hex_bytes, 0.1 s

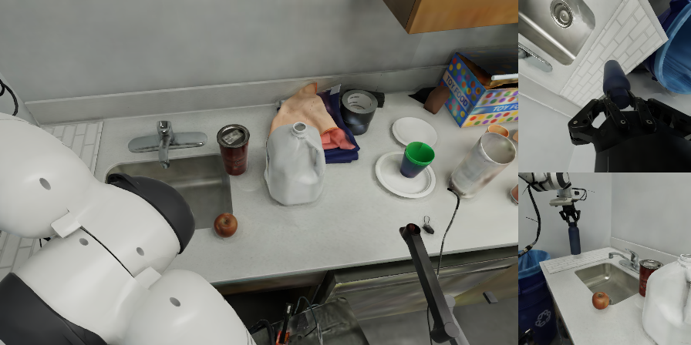R -612 575 447, -18 97 17, -64 2 -77, 43. Camera 824, 0 80 59, 100 0 0

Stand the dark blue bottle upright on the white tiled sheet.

7BE81B8827FD8047EDF7B
